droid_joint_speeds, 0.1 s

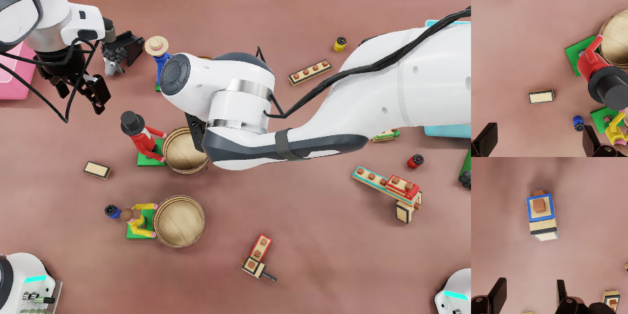R joints 44 40 22 -88 -35 104 -31, 377 -27 117, 19 -41 -89, 93 36 3, 52. L joints -18 -12 -9 -138 -2 114 0, 362 348 244, -19 8 -98, -42 -91 0, 84. Camera -4 -1 896, 36 3 -93, 3 -100 -2

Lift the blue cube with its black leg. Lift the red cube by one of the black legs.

[0.16, 0.25, 0.00, 0.26, -0.12, -0.01, -0.21, 0.41, 0.06, 0.17, 0.02, -0.16, 0.02, 0.29, -0.05, 0.05]
